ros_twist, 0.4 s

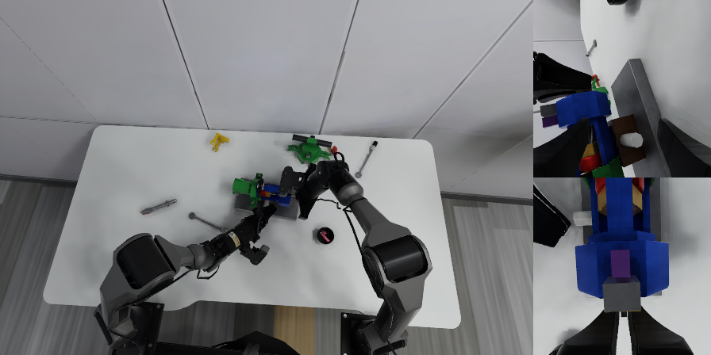R 359 -119 80, 3 26 -96, 99 -16 -1, 7. L 302 -30 61, 63 -64 -43, -27 33 -90, 70. Camera 58 -45 958, 38 3 -92, 5 -100 -1

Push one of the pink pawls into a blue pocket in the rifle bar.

right_twist: {linear: {x: 0.000, y: -0.001, z: 0.000}, angular: {x: 0.00, y: 0.00, z: 0.00}}
right_gripper: {position: 0.003}
left_twist: {linear: {x: 0.000, y: 0.000, z: 0.000}, angular: {x: 0.00, y: 0.00, z: 0.00}}
left_gripper: {position: 0.070}
